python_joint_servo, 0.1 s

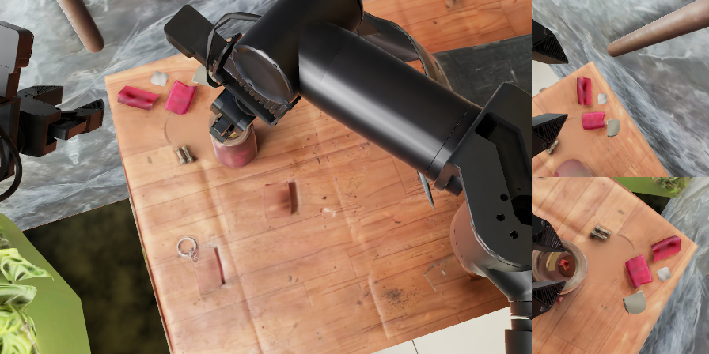R joints -99 -4 99 -57 -102 69 -4, 542 44 135, 17 19 -97, 76 -65 0, 33. L joints -53 59 -36 -104 99 68 32, 550 262 192, 57 -21 -79, -34 -94 0, 58. Camera 208 -6 944, 29 0 -96, -1 -100 0
right.servo_j([-1.721, -0.070, 1.723, -0.987, -1.783, 1.202, -0.075])
right.gripper.move(0.033)
left.servo_j([-0.927, 1.036, -0.633, -1.820, 1.734, 1.188, 0.567])
left.gripper.move(0.058)

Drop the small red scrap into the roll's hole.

right.servo_j([-1.754, -0.091, 1.701, -1.011, -1.815, 1.238, -0.096])
right.gripper.move(0.047)
left.gripper.move(0.059)
